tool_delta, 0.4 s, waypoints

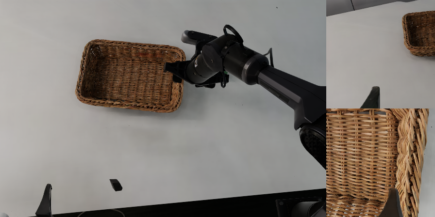R 68 739 291, -22 97 11, 97 23 -11, 59. L -266 550 1, -1 51 86, 99 13 -6, 99. Camera 834, 0 96 27, 100 0 0

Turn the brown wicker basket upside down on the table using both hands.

R504490565501500501499
